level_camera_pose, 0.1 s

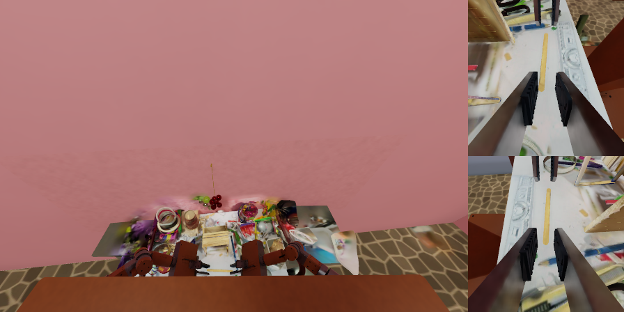R 4 841 198, -71 70 -1, -2 -1 100, 19. L -117 839 196, 71 71 1, 2 0 -100, 19. Base. Camera 871, 0 66 75, 100 -1 0
R501710300429570499498499600019 L471710299571571501502500400019 B500500500

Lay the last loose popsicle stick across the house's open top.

L471710299571571501501500400019
